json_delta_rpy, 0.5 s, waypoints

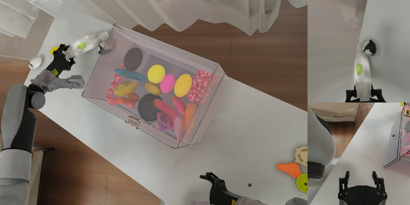R 129 -69 122, 4 78 -63, 100 -5 1, 68. L 574 477 86, 81 -9 -59, -58 4 -81, 36. Camera 300 -198 847, 10 38 -92, 5 -93 -37

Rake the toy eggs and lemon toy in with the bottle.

{"right": {"position": {"x": -0.1, "y": -0.1, "z": -0.1}, "grip": 1.00}, "left": {"position": {"x": -22.6, "y": -16.0, "z": -1.6}, "rotation": {"roll": 0.0, "pitch": 0.0, "yaw": -1.1}, "grip": 0.00}}
